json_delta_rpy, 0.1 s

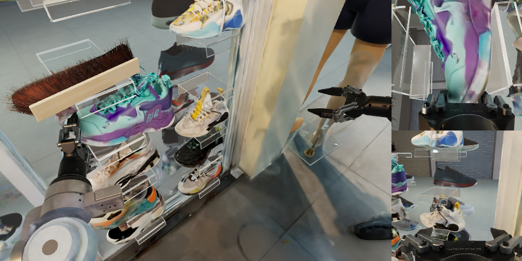R 418 -324 748, 92 28 -28, 29 -96 -1, 103. L 700 217 773, 92 -40 -3, 0 6 -100, 51. Camera 212 261 1159, 55 -45 -71, -63 -78 0

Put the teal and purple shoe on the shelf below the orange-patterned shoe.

{"left": {"position": {"x": -0.8, "y": -14.8, "z": 1.7}, "rotation": {"roll": 0.0, "pitch": 0.2, "yaw": 0.3}, "grip": 0.11}}
